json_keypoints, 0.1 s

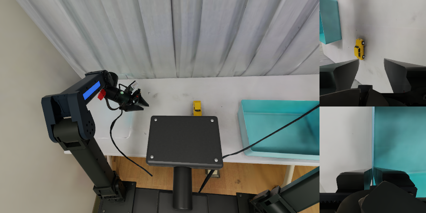R 339 -593 78, 28 10 -95, -1 99 11, 2. L 349 186 178, 1 -71 -71, -3 71 -71, 41. Camera 1 -1 778, 50 16 -85, 10 -99 -13
{"right": {"points": [305.6, -605.2, 192.5, 339.5, -603.9, 76.9, 339.4, -581.7, 79.2]}, "left": {"points": [347.7, 270.4, 262.8, 347.7, 207.1, 156.4, 349.4, 164.0, 199.5]}}

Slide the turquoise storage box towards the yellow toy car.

{"right": {"points": [307.1, -605.3, 191.9, 342.6, -601.6, 76.9, 342.3, -581.7, 79.1]}, "left": {"points": [347.7, 270.4, 262.7, 347.6, 206.9, 156.5, 349.4, 164.3, 199.1]}}
